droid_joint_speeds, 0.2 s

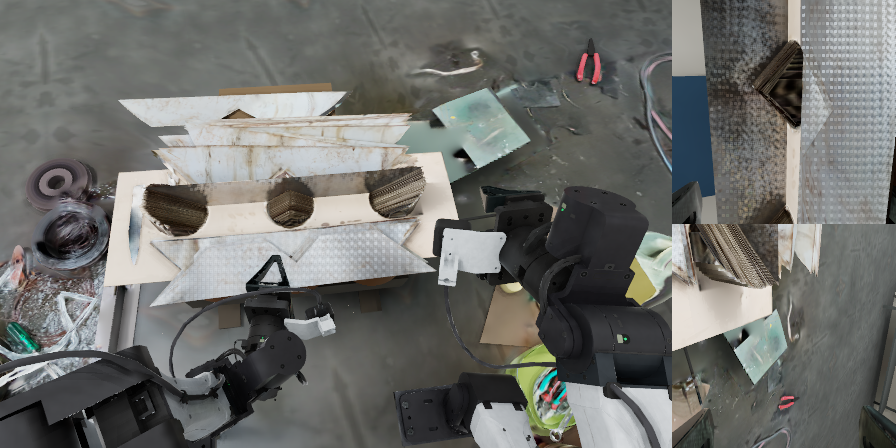R joints -9 43 49 -46 -8 -97, 248 -267 233, 77 1 -64, 64 2 77, 67. L joints -66 100 14 57 -50 63, 242 29 58, 93 -19 -31, -32 -1 -95, 78. Camera 50 -9 724, 38 -10 -92, -12 -99 6

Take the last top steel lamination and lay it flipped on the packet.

[0.00, 0.00, 0.00, 0.00, 0.00, 0.00, 0.33, -0.27, -0.23, -0.05, -0.45, -0.18, -0.25, 0.19]
